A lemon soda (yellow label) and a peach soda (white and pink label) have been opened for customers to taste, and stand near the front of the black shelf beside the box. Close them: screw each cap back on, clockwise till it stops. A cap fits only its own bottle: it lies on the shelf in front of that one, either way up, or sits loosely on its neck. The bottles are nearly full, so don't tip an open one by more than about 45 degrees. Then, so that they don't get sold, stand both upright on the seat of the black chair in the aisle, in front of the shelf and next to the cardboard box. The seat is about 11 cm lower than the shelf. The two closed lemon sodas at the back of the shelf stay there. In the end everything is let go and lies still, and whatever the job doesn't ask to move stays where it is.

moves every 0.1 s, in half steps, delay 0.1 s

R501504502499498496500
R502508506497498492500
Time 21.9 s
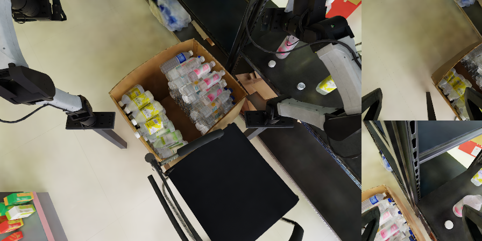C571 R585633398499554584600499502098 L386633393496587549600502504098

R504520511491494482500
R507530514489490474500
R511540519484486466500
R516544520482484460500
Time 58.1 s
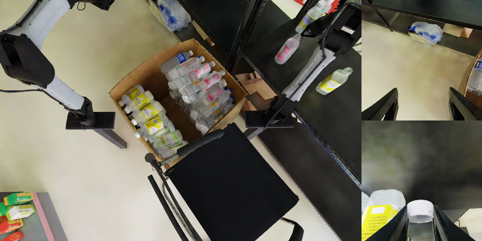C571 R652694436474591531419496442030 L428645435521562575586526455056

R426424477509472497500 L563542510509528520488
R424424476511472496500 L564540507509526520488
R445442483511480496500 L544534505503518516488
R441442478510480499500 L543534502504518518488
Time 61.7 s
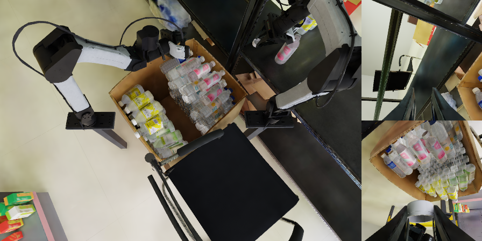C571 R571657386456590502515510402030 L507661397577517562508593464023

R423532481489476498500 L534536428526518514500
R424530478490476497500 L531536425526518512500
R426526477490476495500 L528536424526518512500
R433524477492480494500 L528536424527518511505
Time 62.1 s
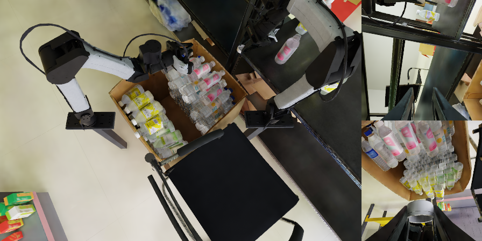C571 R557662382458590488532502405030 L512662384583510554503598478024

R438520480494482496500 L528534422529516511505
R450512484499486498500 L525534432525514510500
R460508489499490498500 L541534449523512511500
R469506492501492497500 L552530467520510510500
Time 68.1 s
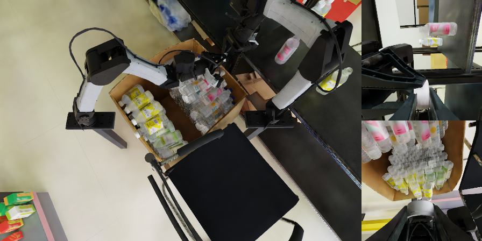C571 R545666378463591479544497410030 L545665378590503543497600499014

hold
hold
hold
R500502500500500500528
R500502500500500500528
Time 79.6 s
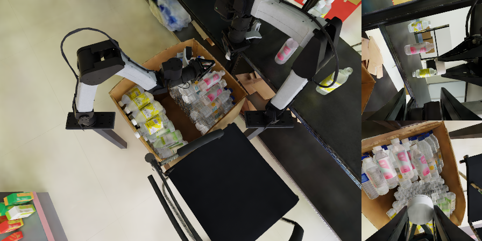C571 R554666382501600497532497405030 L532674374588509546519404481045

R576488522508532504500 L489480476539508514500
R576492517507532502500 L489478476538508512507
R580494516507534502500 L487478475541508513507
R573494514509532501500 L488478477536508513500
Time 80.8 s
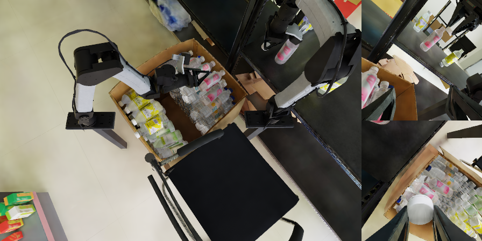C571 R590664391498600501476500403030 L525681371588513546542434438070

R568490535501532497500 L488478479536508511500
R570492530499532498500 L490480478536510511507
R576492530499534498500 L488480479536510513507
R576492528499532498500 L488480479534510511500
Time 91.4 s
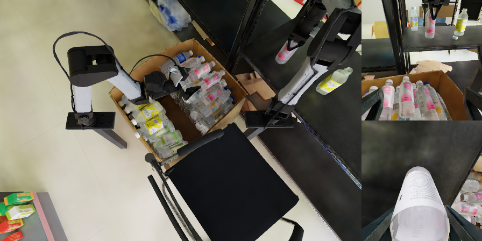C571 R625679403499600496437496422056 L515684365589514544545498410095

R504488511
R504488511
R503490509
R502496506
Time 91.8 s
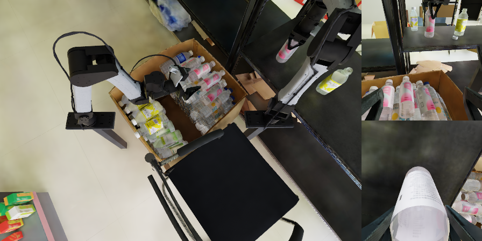C571 R625678404499600498437498422056 L515684365589514544545498410095

hold
hold
hold
hold
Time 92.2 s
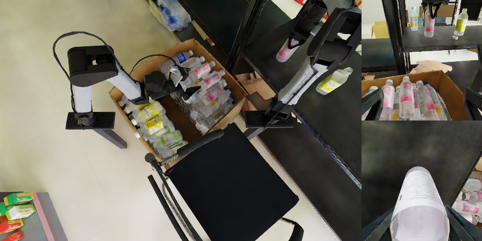C571 R625678405499600498437498422056 L515684365589514544545498410095

hold
R499492498 L511502507502500499500
R499484498 L524504513503500497500
R490476495502496499490 L549510525504500494500
R481472494502494499490 L572522534504500492500
R478476493502494499490 L561530529
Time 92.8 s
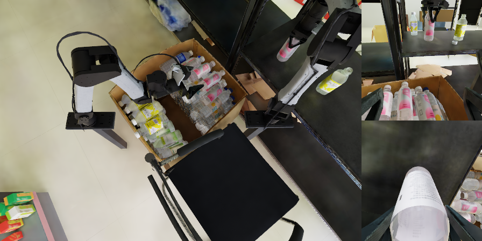C571 R625676403498600496437496422056 L522683367589509544544497410095

R467474491504488499490 L561532534504500499500
R452472490508482499490 L568526542505500496500
R439468483508480499490 L579530548505500496500
R451472481508484499490 L556530537
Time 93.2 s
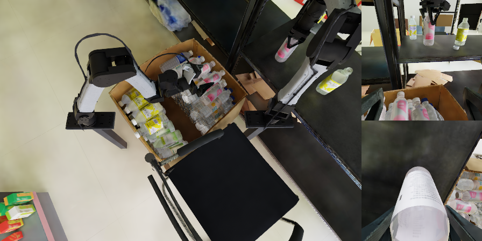C571 R620673403499600497442497418056 L533684371589504545545497411095

R437486473503480501490 L553530534
R423498468500474500490 L558530537504502505500
R411500466498470501490 L561530540
R410498466501468502490 L546534535
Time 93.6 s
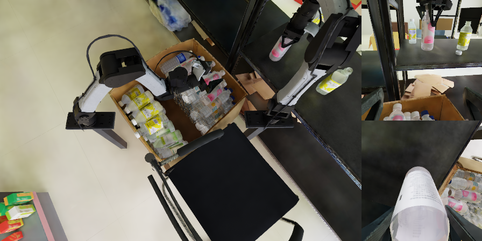C571 R612672401499600497451497413056 L541684375590502544544497410095

R412498468503468501490 L535532528
R419502469501470502490 L527530522
R417504470501468502490 L517530519
R415506471501466502490 L510532516
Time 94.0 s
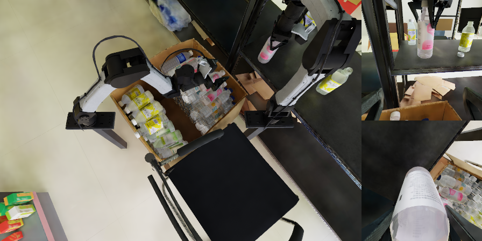C571 R597672398500600496469497405056 L547684378590501544544497410095

R424506470501470502490 L505536515500500506500
R423508468503468501490 L505536515500500506500
R420510467503468501490 L505534515500500506500
R421512469503468501490 L505532513500500506500
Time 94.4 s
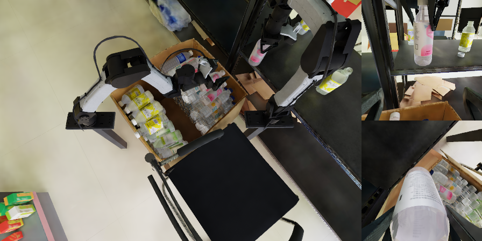C571 R584673395501600496487497401056 L547685378590501544544497410095

R425514463501470502490 L502526512
R425514461501468502490 L500516506
R432512463501470502490 L501506502
R430510459501470502490
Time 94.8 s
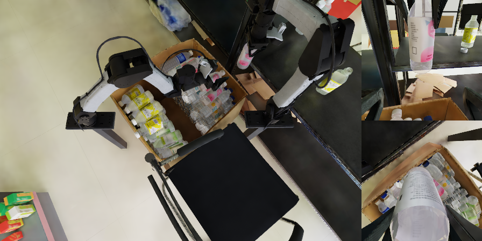C571 R572674392502600497506497400056 L547689380590503544544498410095

R427512456501470502490
R434512458499472503490
R436512457498472501490
R440512458498474501490
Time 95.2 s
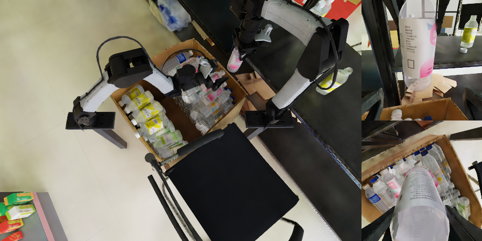C571 R562674388501600499520498402056 L547689380590503544544498410095

R438512458498474501490
R458512470498484501490
R464510477498486501490
R465506480498488501490
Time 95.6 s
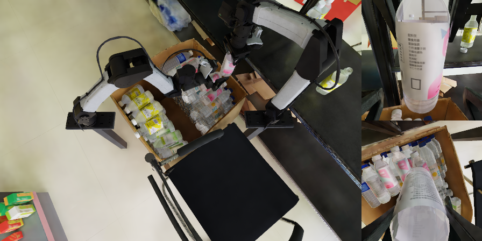C571 R555675383502600498533498406056 L547689380590503544544498410095

R462506482498488501490
R465502485499488503490
R469500485501490502490
R474500486501492504490
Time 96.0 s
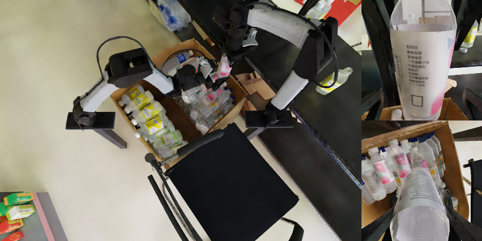C571 R550676381503600498539497408056 L547689380590503544544498410095

R474500488501492502490
R476500487499492503490
R474500486499492503490
R476500487501492502490
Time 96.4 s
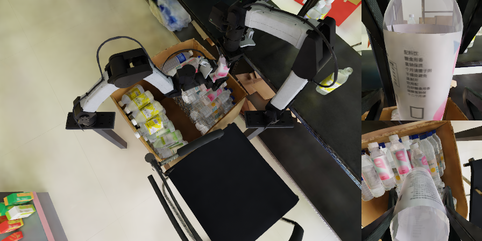C571 R548676380502600498541497409056 L547689380590503544544498410095

R481500490501494502490
R487500492
R489500493
R487500494
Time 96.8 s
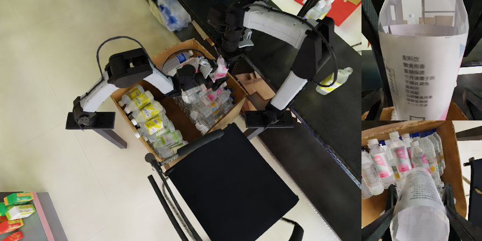C571 R547676379502600498543497410056 L547689380590503544544498410095

R489502493
R492502494
R497500497 L500500500500500500492
R497502499 L500500500500500500492
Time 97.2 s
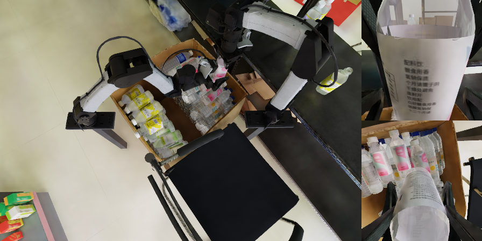C571 R546676378502600498544497410056 L547689380590503544544498410093

L500500500500500500484
L500500500500500500484
L500500500500500500484
L500500500500500500484
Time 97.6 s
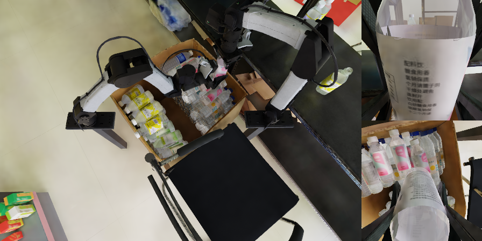C571 R546676378502600498544497410056 L547689380590503544544498410069

L500500500500500500484
L500500500500500500484
L500500500500500500484
L501500497500500500484
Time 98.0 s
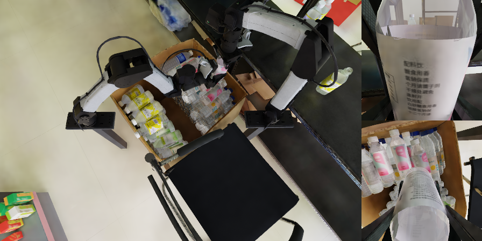C571 R546676378502600498544497410055 L547689380590503544544498410055

L502500499500500500484
L502500499500500500492
L502498499500500500492
L500498500500500500492
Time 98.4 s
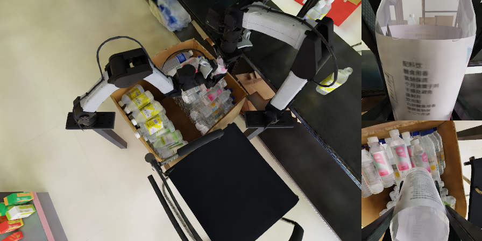C571 R546676378502600498544497410055 L547689380590503544544498410054

hold
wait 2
R501500497498500501517 L500498500500500500508
R501500497498500501517
R502500499500500500512 L502496499
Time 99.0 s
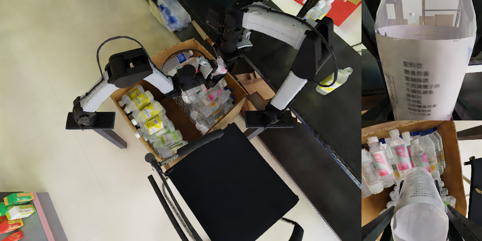C571 R545676378502600497544497410070 L547693380589508544544499410055

L502470499503500490500
L502458499504500488500
L503462501503500490500
L502470499502500493500
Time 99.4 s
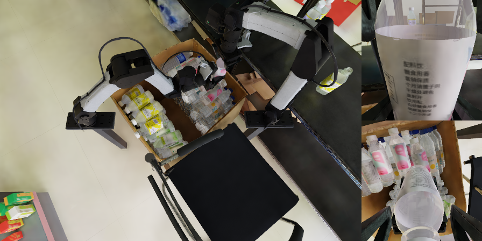C571 R545676378501600497544497410071 L547693380589507544544499410055

L502472499
R503476501500500500495 L502474499
R503456501500500500495 L502474499
R499442504 L502476499
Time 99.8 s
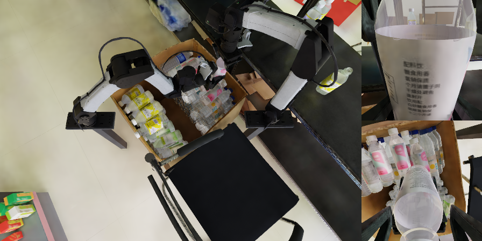C571 R546673378502600497544496410067 L547693380590506544544499410055

R496460506 L502476499
R498470505502500499495 L502478499
R501474502499500498495 L502482499
R499472503499500498495 L502490499
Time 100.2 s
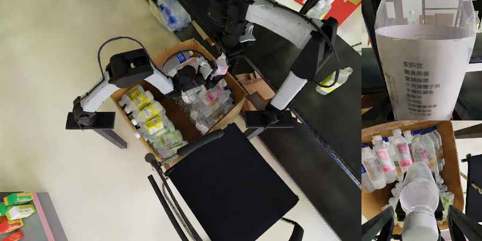C571 R545667378501600498544498410064 L547691380590505544544499410055

R499478504
R499486504
R499488503
R499488503
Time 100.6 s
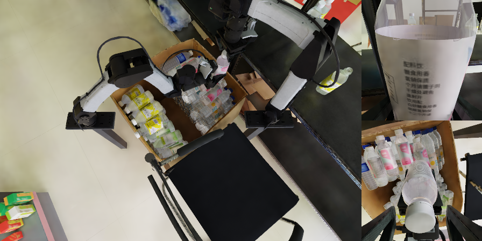C571 R545662378500600499544499410061 L547690380590504544544499410055

R499488504
R499492504
R499498503499454498500
R501502502499406496500
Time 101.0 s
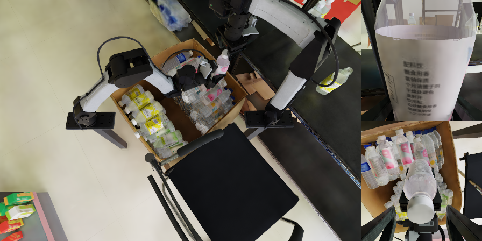C571 R545660378500600499547499412061 L547690380590504544544499410055

R501504502499368496500
R501504502499350496500
R501504502499342496500
R501504502499338496500
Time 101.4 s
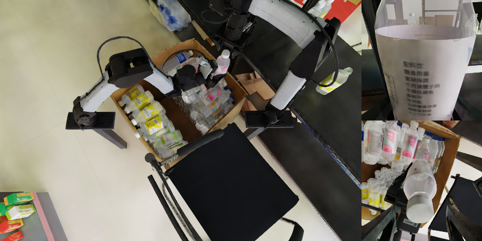C571 R545660378500600499587499451061 L547690380590504544544499410055

R501504502499334496500
R501504502499334496500
R501504502499332496500
R499504503499332496500
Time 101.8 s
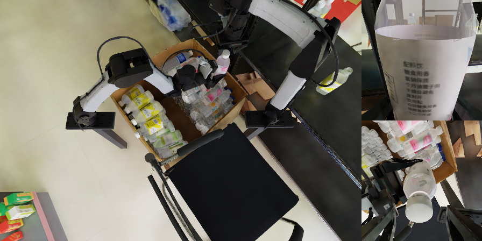C571 R545660378501600499593500537061 L547690380590504544544499410055

R499504503499332498500
R499504503499332498500
R501504502499332496500
R501504502499332496500
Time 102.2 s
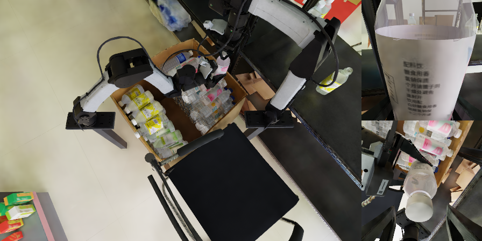C571 R545660378501600500537500593061 L547690380590504544544499410055

R501504502499332498500
R499504503499332498500
R501504502499332496500
R501504502499332496500
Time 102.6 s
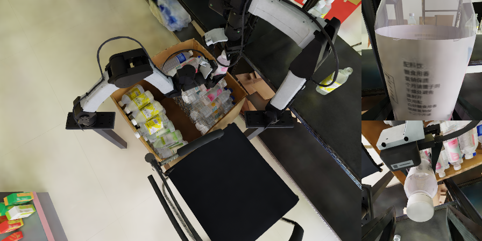C571 R545660378500600500468500595061 L547689380590504544544499410055

R499504504499380498500
R499504503499426498500
R499504503499464498500
R501504502499482496500
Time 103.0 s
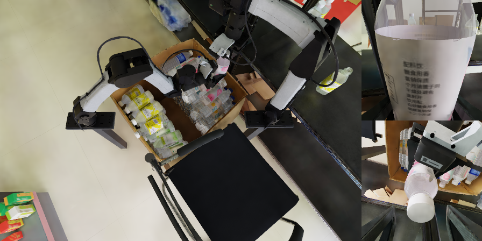C571 R545660378500600500420500560061 L547689380590504544544498410055

R501504502497490497500
R501504502
hold
hold
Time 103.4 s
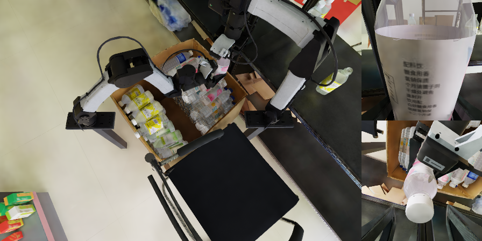C571 R545660378501600500418501557061 L547689380590504544544498410055

hold
hold
hold
hold
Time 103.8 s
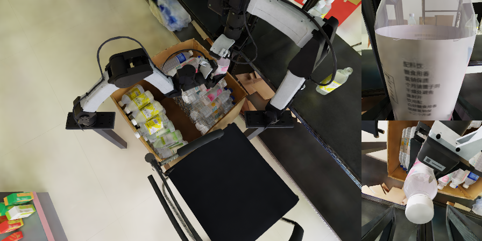C571 R545660378501600499417501556061 L547689380590504544544498410055

R499502498500502500492
R499502498500502500492
R499504496500502500487
R501504496500502500490
R501504496500502500495
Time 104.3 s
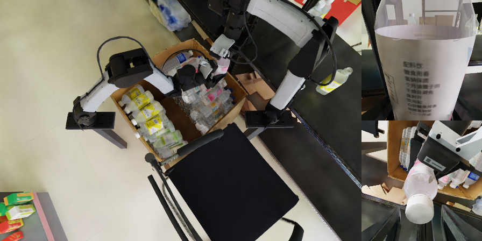C571 R545660378501600499417501556047 L547689380590504544544498410055

R501504496
R501504496500502500492
R502504493500502500492
R502504493499502498485
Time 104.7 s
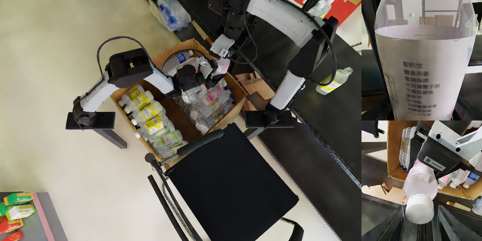C571 R545660378501600499418501557039 L547689380590504544544498410055

R501504496500502500485
R499500496500500500485
R501500496500500500485
R501500496500498500492
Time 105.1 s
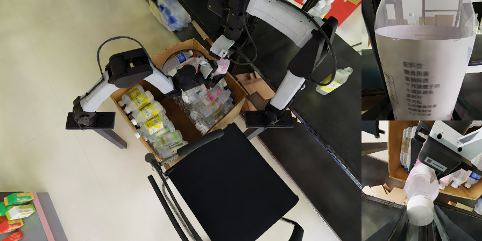C571 R545661378502600499418502558030 L547689380590504544544498410055

R501500497500498500492
R501500496500498500492
R499500498
R499500498
